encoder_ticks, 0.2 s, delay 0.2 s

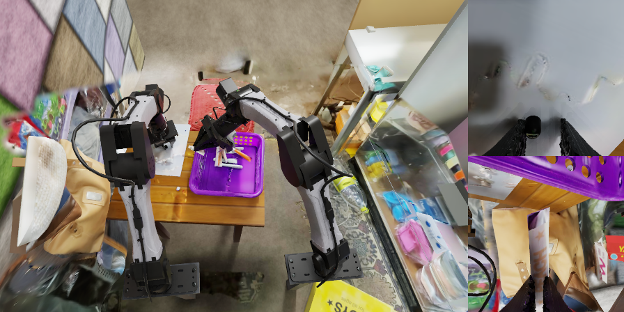R joints 26 128 107 -58 -59 102, 349 109 138, -30 81 -50, -94 -34 1, 8. L joints 1 134 106 -61 2 -18, 450 230 7, 1 -3 -100, 31 -95 4, 26. Camera -105 24 855, 50 -3 -87, -8 -100 -1
2349,3507,3267,1384,1374,3213,8,2056,3570,3251,1354,2068,1843,26

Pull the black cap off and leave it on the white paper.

2349,3507,3267,1384,1374,3213,2,2061,3508,3269,1289,2073,1866,27
